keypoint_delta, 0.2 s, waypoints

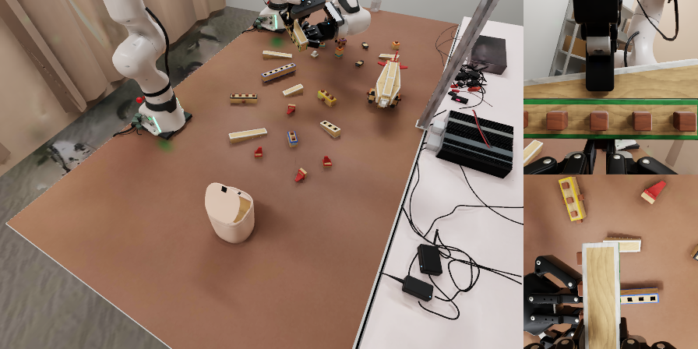R 114 514 1135, 1 94 35, -92 15 -36, 32. L 117 573 1158, -91 -1 -41, -38 -31 87, 14. Camera 848, -3 78 62, 100 3 0

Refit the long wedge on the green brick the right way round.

R509468492468506485526496508 L500505502504504488494496512
